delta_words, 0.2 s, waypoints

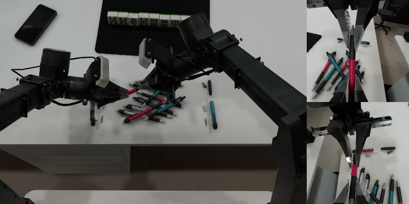R -17 697 326, -80 58 -16, 0 26 97, 10. L -75 729 316, 94 34 3, 9 -15 -99, 9. Camera 850, 0 93 37, 100 0 0

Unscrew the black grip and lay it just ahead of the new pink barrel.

R right 28 up 21 away 3 tipaway 19 ccw 13 tipleft 3 close 10 L right 0 tipaway 1 close 9
